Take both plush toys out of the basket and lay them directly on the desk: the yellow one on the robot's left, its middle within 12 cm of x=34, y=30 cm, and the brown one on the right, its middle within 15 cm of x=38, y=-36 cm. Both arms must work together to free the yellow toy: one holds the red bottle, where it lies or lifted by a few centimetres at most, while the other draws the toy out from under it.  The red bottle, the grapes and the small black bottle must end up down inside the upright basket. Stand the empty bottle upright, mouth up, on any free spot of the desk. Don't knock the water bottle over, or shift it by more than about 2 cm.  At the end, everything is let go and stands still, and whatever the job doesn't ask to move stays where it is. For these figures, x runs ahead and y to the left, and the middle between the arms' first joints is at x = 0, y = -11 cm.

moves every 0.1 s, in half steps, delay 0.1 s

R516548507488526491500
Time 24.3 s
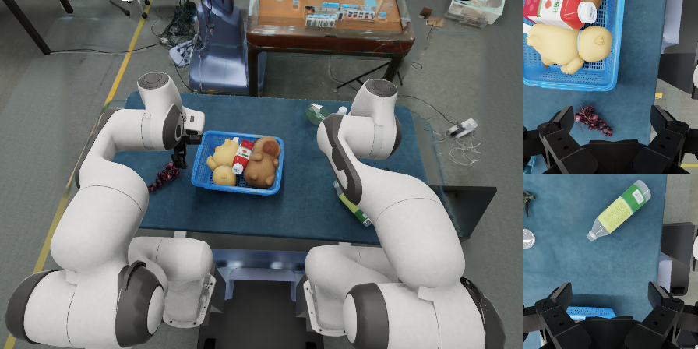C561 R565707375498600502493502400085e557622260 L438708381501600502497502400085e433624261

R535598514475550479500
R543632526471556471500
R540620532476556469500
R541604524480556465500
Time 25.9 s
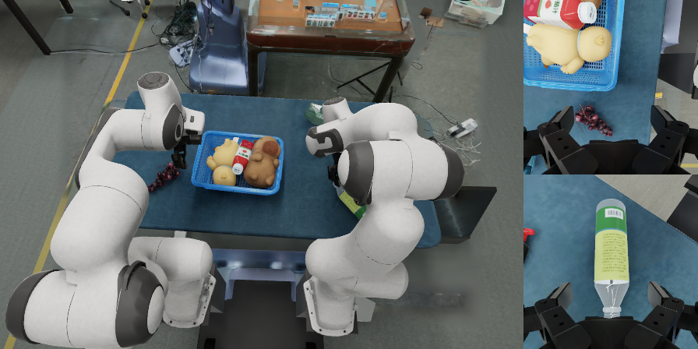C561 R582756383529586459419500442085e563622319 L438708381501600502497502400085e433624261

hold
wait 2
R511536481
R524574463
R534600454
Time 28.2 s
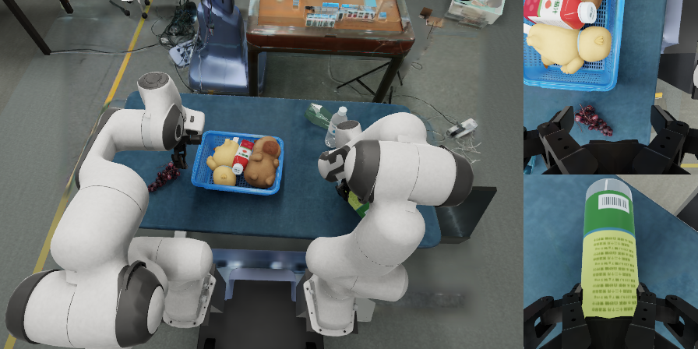C561 R587762371519594471421498439047e565620313 L438708381501600502497502400085e433624261

R453454484503468566490
R455448486509466566490
R447442481515466565490
R443448479517466563490
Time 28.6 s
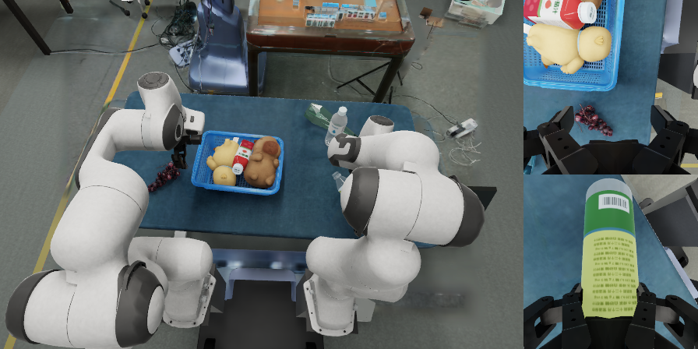C561 R578753368482595476446470422047e561616297 L438708381501600502497502400085e433624261

R449458480519468559490
R451462484523470557490
R445466485527472559490
R445472481529474557490
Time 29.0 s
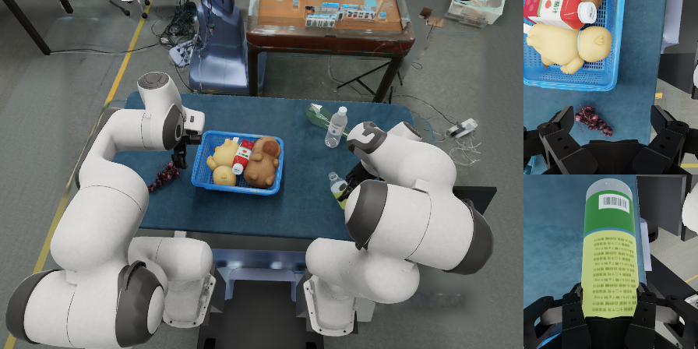C561 R567745363448584483479468408047e562616291 L438708381501600502497502400085e433624261

R451482482533476556490
R457488486535478554490
R461492488537480554490
R457492488539482554490
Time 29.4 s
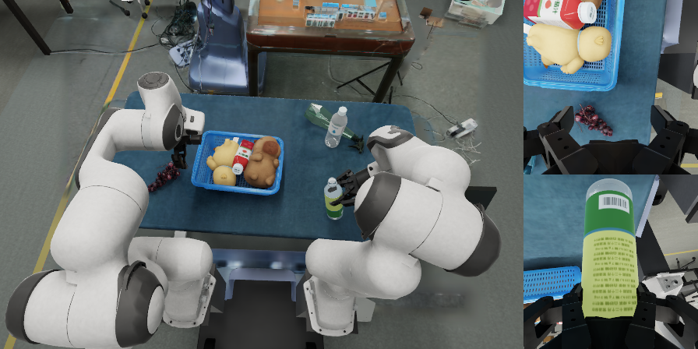C561 R558742359421561489505489401047e566616294 L438708381501600502497502400085e433624261

R474492497524490531490
R494498502504498508490
R500492508
R498494502
